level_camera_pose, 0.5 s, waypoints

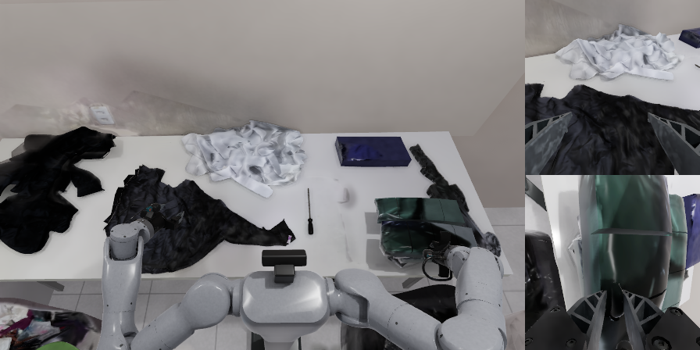R 557 1037 393, 5 84 54, 7 -54 84, 14. L -359 1040 551, 32 57 76, 93 -1 -38, 83. Camera 1247, -2 83 56, 100 2 0
R639759348505584554507446584014 L410760388532557576593499462083

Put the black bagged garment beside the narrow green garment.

R639759348504584555506445583050
